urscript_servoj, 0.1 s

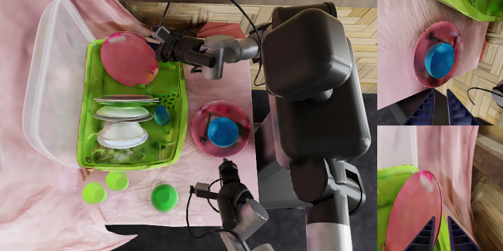R joints -10 -22 14 -136 31 88 -51, 429 -347 226, 78 -51 -37, -49 -86 15, 20. L joints -45 100 -67 -145 103 23 45, 194 98 184, 8 -70 -71, 8 -71 70, 19. Camera 320 284 1261, -1 -28 -96, -100 5 0
servoj([-0.1676, -0.3820, 0.2446, -2.3741, 0.5447, 1.5354, -0.8832]) # right
rq_move(207) # right
servoj([-0.7902, 1.7426, -1.1637, -2.5311, 1.8034, 0.4091, 0.7823]) # left
rq_move(209) # left

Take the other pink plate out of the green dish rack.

servoj([-0.1956, -0.4221, 0.1318, -2.3435, 0.3581, 1.4992, -0.9166]) # right
rq_move(204) # right
rq_move(205) # left
